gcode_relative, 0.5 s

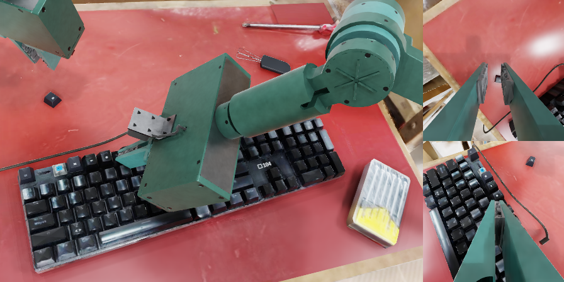R 387 105 54, 24 53 -82, 91 -41 0, 0. L 547 196 66, 18 -22 -96, -55 -83 9, 18. Camera 169 145 509, 43 -28 -86, -23 -95 19

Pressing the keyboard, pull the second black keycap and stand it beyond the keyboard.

T2 G91 G1 X-32.1 Y-9.7 Z-9.8 A4.0 B-2.0 C-7.7 S30.0
